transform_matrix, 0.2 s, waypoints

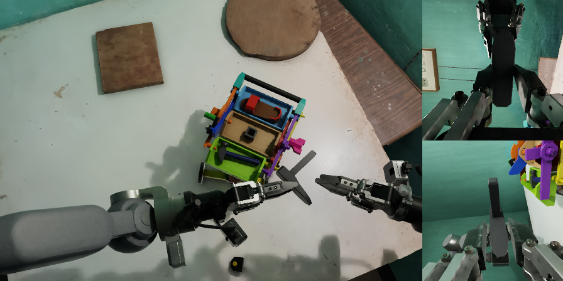R 364 -53 231, 26 96 0, 1 0 -100, 27. L 348 6 230, 29 -96 1, -2 -1 -100, 24. Camera 183 140 922, 33 2 -94, 6 -100 0
right matrix: 0.964 0.010 0.265 0.364 -0.265 0.002 0.964 -0.053 0.009 -1.000 0.005 0.231; gripper: 0.027
left matrix: -0.958 -0.022 0.287 0.348 -0.287 -0.013 -0.958 0.006 0.025 -1.000 0.006 0.230; gripper: 0.024

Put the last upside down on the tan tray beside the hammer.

right matrix: 0.964 0.007 0.265 0.362 -0.265 0.001 0.964 -0.057 0.007 -1.000 0.003 0.230; gripper: 0.028
left gripper: 0.000
